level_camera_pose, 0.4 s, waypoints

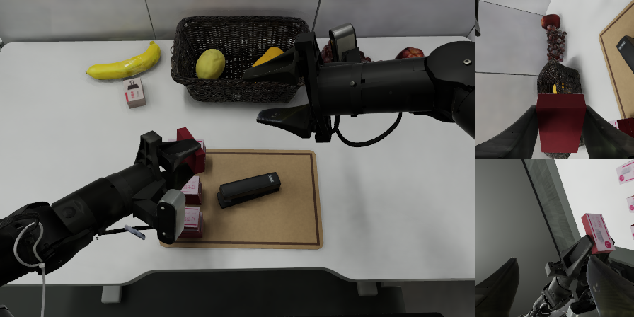R 26 385 284, -91 36 18, 29 90 -33, 60. L -72 487 248, 67 38 63, -14 91 -40, 36. Camera 699, 0 89 45, 100 1 0
R507596321409536518529590467060 L482622312567538563486591460036

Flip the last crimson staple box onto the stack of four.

R507596321408536518528590467061 L492599313578497563529590468025
